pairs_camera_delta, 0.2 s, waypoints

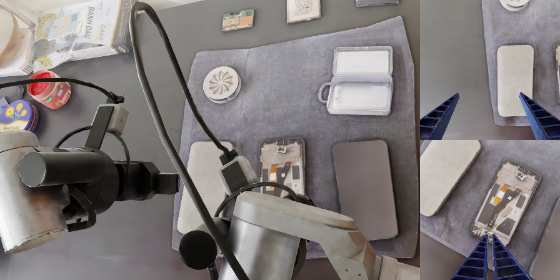R 107 120 692, 17 -1 99, 84 -53 -15, 9. L -93 62 739, 40 -1 92, 92 2 -40, 97. Camera 709, -37 -35 -86

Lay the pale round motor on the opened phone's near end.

R: position x=+4 y=+2 z=+9 rotation rx=+0.4 ry=+0.0 rz=+0.3 grip=-8 | L: position x=+1 y=+0 z=+0 rotation rx=+0.4 ry=+0.2 rz=-0.5 grip=+1
